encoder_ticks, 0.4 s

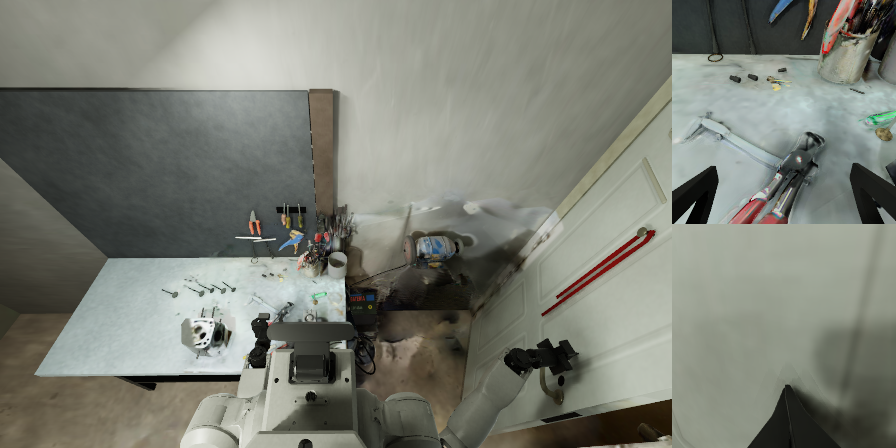R joints 14 -16 -56 107 -22 -22 -37, 216 -878 336, 9 -100 -1, -100 -9 1, 0. L joints -31 4 2 -125 5 26 1, 445 230 139, 93 -4 -37, -3 -100 2, 89. Camera -65 -46 1344, 66 -1 -75, -1 -100 1
2203,1860,1406,3262,1797,1800,1625,0,1692,2088,2068,625,2100,2340,2058,89

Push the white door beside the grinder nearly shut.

2184,1801,1354,3156,1793,1829,1667,0,1692,2088,2068,625,2100,2340,2058,89
